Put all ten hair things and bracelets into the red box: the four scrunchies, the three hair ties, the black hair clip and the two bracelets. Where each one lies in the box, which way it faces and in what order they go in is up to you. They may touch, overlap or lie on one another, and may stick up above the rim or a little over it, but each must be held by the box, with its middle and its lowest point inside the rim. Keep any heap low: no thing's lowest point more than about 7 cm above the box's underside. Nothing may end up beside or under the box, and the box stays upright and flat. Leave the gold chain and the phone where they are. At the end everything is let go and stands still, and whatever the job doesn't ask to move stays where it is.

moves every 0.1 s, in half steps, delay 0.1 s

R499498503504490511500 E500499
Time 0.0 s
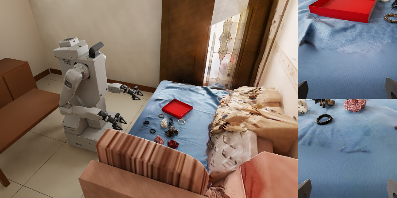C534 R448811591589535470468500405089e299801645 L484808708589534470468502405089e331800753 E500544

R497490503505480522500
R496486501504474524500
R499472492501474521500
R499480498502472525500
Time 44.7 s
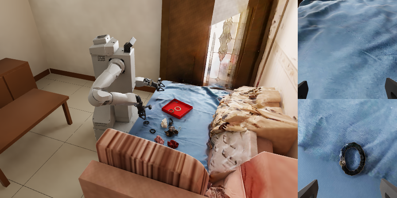C534 R493809621532595501503500400073e404710554 L550808758593534487485502401089e392800775 E500544

R493516493
R493516495
R495512495e508494499
R498506498e508494499
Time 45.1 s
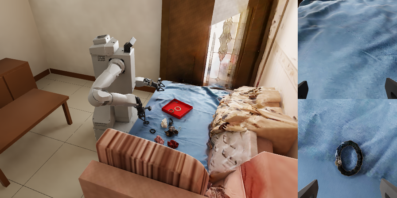C534 R492812620532595501502500400073e404710554 L550808758593534487485502401089e392800775 E500544

R494506501
R486512504
R490508503
hold
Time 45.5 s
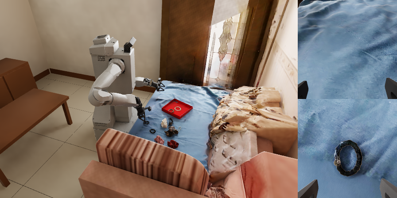C534 R492812620532595501502500400073e405710554 L550808758593534487485502401089e392800775 E500544

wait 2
R506518499500504500500
R510534499500508500500
R514540500500508502500
R510536503500508502500
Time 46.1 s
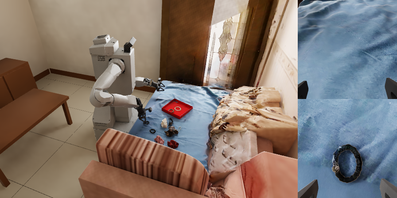C534 R494816619532595500498500400073e408713554 L550808758593534487485502401089e392800775 E500544

R512532502500508500500
R510534503500506500500
R506528501
R504520501
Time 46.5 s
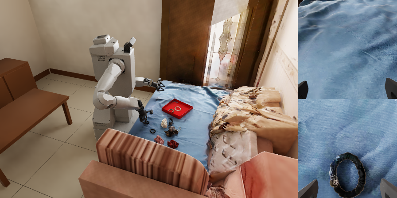C534 R497822620532595498494500400073e412717554 L550808758593534487485502401089e392800775 E500544

R502514500
R502512500
R502510500500500500495
R502510500500500500495
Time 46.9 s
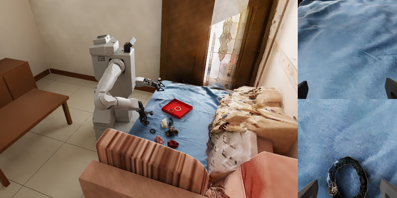C534 R497824619532595498494500400071e414719554 L550808758593534487485502401089e392800775 E500544

R502510500500500500490
R502510500500500500490
R502506502500500500490
R500506498500502500490
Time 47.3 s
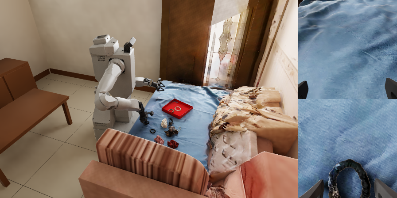C534 R498825620532595499494501400056e414719554 L550808758593534487485502401089e392800775 E500544

R499506496500502500490
R499506492498502500490
R497506492498500500490
R499506492498500500490
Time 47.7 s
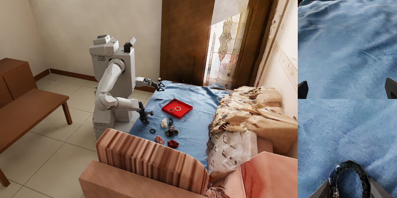C534 R498825621533595500494502400041e414719554 L550808757593534487485502401089e392800775 E500544

R497492490498502502490
R497480490498502502495
R501466496498500500495
R504458499498500500495
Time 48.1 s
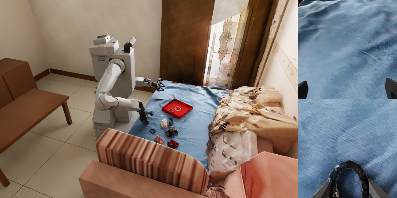C534 R496824620530595499494501400041e414719554 L550808757593534487485502401089e392800775 E500544

R518456512500500498505
R527462517
R516478514
R509490507
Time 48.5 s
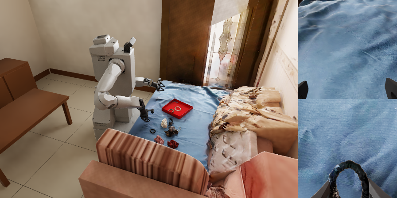C534 R500817621531595498493500400041e414718554 L550808757593534487485502401089e392800775 E500544

R501496504
hold
hold
R509486509500498500500
R516476516
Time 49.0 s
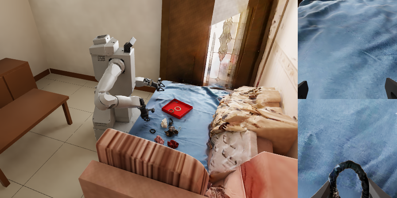C534 R500817622530595498493500400041e416719554 L550808757593534487485502401089e392800775 E500544

R535476534500494498500
R549482548500492498500
R554490557502492498500
R557492561504492497500
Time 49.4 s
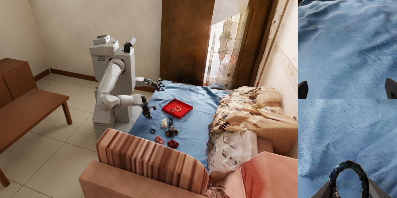C534 R506813630531595500497500400041e423723554 L550808757593534487485502401089e392800775 E500544

R558496553502492500500
R558496553500490500500
R560496554500490498500
R556496557500490498500
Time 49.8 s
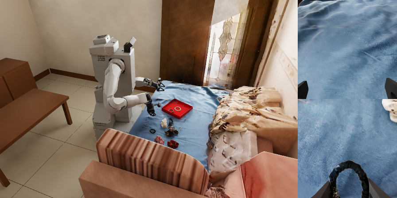C534 R517813639531595501503500400041e436731557 L550808757593534487485502401089e392800775 E500544

R556496555502490498500
R560492554502490498500
R556496553500490500500e590496524
R562492554500490498500e595492527
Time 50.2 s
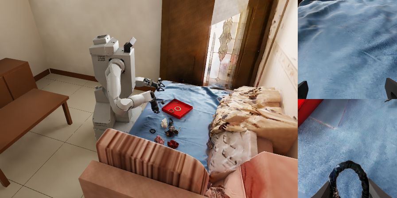C534 R525814649530595504509501400041e450735561 L550808757593534487485502401089e392800775 E500544

R575484558499490496500e595496533
R577482562499488496500
R567486559499488496500
R556494555500490498500
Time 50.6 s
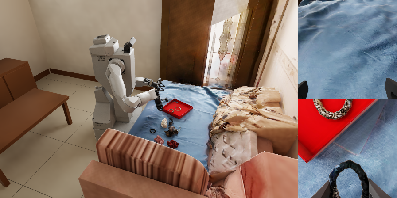C534 R538812659531595506516501401041e465735567 L550808757593534487485502401089e392800775 E500544

R552498553500490500500
R554498553500490500500
R556496553500490500500
R554496553500490500500
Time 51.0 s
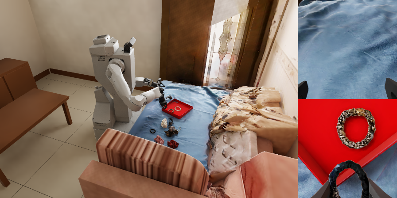C534 R547813668530595506522500402041e476738574 L550808757593534487485502401089e392800775 E500544

R556494555502490498500e552512543
R556492557502492498500
R554496555500492498500
R552498555500490500500
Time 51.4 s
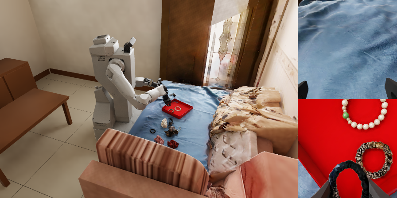C534 R558812678530595509527500404041e486740582 L550808757593534487485502401089e392800775 E500544

R554498555500490500500
R556500553500492500500
R558506553500494498500e552494553
R556512553502492498500e550494554
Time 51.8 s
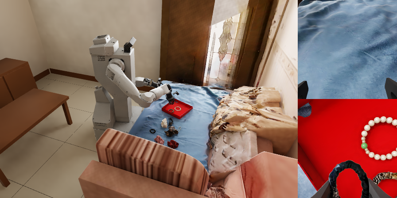C534 R568813688529595511532501405041e495741592 L550808757593534487485502401089e392800775 E500544

R555522545500494498500
R548536538
R532544524
R519542518
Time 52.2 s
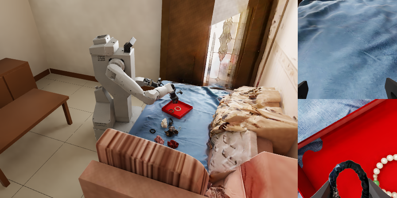C534 R578817695531594512534500406041e502741600 L550808757593534487485502401089e392800775 E500544

R507536507
R502530502
R504516499500500500520
R502508502500500500520
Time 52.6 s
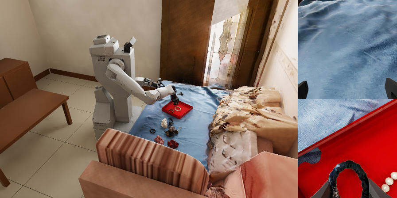C534 R579822696530595511535500406046e503743603 L550808757593534487485502401089e392800775 E500544

R500502502500500500514
hold
R496492499
R494484499
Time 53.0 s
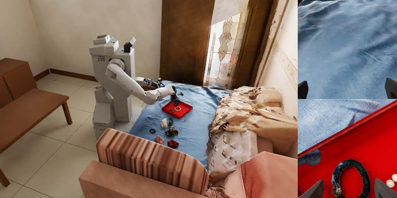C534 R579822696530595511535500406060e503744603 L550808757593534487485502401089e392800775 E500544

R489472493
R485462494
R483452478
R483444468
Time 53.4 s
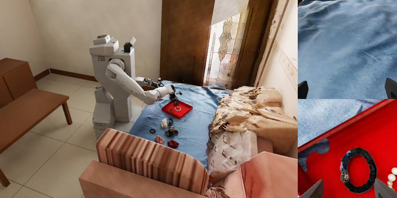C534 R575818696528595512535501406060e502742601 L550808757593534487485502401089e392800775 E500544

R488464473
R496486484
R499498494
hold
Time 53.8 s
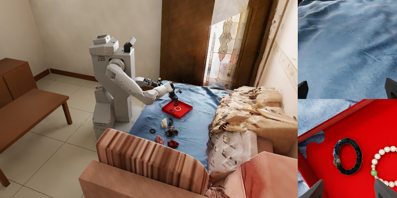C534 R574812693530595512535501406060e500739596 L550808757593534487485502401089e392800775 E500544

hold
R492494487
R485486476500504500500
R472486456500508500500
R467488436500512500500
R464492428500514500500
